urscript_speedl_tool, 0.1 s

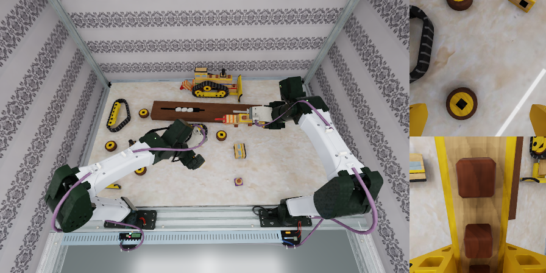R 232 646 445, -23 87 44, -1 -45 89, 31. L -54 725 337, 42 86 30, 61 -2 -79, 85. Camera 848, -1 87 49, 100 1 0

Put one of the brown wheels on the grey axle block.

speedl(in_tool([-0.003, -0.002, -0.005, -0.03, -0.05, 0.02]), a=5) # right
rq_move(255) # right
speedl(in_tool([-0.041, -0.030, 0.062, 0.15, -0.37, -0.34]), a=5) # left
rq_move(21) # left
